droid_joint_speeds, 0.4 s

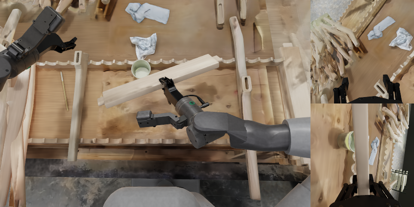R joints 112 41 -107 -132 41 56 1, 424 8 173, 72 43 -55, 53 18 83, 21. L joints 26 110 -47 -106 -71 46 -18, 535 302 315, 81 -21 -54, -52 -68 -51, 72. Camera 164 -5 824, 28 6 -96, 2 -100 -5

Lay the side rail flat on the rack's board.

[-0.02, -0.15, -0.09, 0.02, 0.51, 0.01, -0.54, 1.00, 0.00, 0.00, 0.00, 0.00, 0.00, 0.00, 0.00, 0.00]
